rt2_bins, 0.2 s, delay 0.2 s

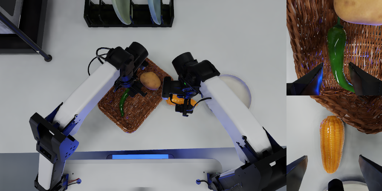R 315 -171 90, -1 -1 -100, 99 -16 -1, 73. L 355 38 78, -1 0 -100, -64 -77 1, 38. Camera 154 -20 767, 24 0 -97, -1 -100 0

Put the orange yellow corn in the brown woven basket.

0 128 128 128 128 128 128 45 128 128 133 128 128 128 144
